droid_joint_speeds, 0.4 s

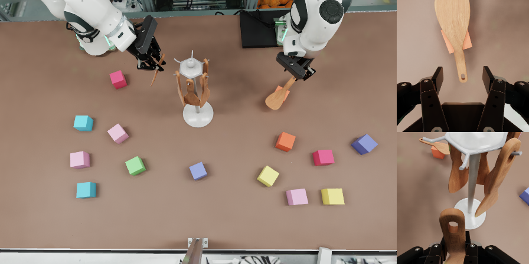R joints -78 34 123 -146 -25 152 -13, 336 -117 321, 11 51 -85, 97 -24 -2, 27. L joints 32 -50 -58 -161 -45 117 62, 302 418 187, -4 3 -100, -76 -65 1, 60. Camera 849 48 1079, -31 -3 -95, 0 100 -3

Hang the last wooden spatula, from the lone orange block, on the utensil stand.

[-0.32, -0.22, 0.34, -0.13, -0.06, 0.44, 0.49, 1.00, 0.37, 0.19, -0.49, 0.02, -0.06, 0.16, -0.19, 0.32]
